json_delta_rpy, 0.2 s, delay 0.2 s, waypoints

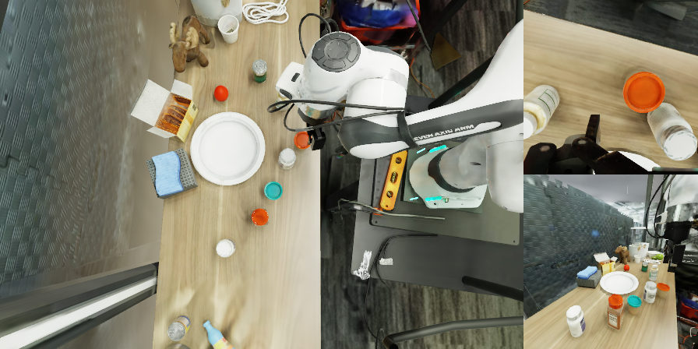R 414 -22 144, -1 1 -100, -38 93 2, 83. Camera 473 254 932, 4 -17 -99, -98 -18 -1

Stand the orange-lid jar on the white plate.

{"arm": {"position": {"x": 6.1, "y": 2.7, "z": -23.4}, "rotation": {"roll": -0.4, "pitch": -0.4, "yaw": 0.6}}}
